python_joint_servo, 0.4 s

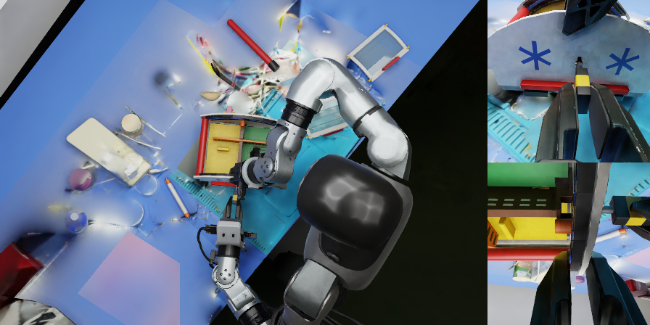R joints -92 -37 85 -25 -52 -12 70, 244 27 100, 45 24 -86, -47 88 0, 10. L joints 3 46 -17 -11 -29 -8 -40, 211 66 65, 44 -87 -22, -89 -46 5, 10. Camera 130 154 1206, 10 -15 -98, -84 -55 0
right.servo_j([-1.598, -0.641, 1.483, -0.443, -0.914, -0.205, 1.223])
right.gripper.move(0.010)
left.servo_j([0.047, 0.798, -0.299, -0.196, -0.510, -0.141, -0.702])
left.gripper.move(0.010)

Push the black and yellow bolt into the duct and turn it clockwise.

right.gripper.move(0.000)
left.servo_j([0.021, 0.780, -0.321, -0.202, -0.499, -0.115, -0.681])
left.gripper.move(0.000)
